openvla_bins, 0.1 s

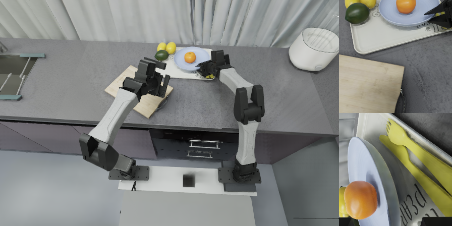R 162 -261 1076, -22 -33 92, 27 88 38, 22. L -59 -109 879, 31 -25 92, 92 34 -21, 74. Camera 861, -2 -49 -87

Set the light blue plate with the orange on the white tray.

128 129 129 128 128 128 79 128 128 128 128 128 128 254
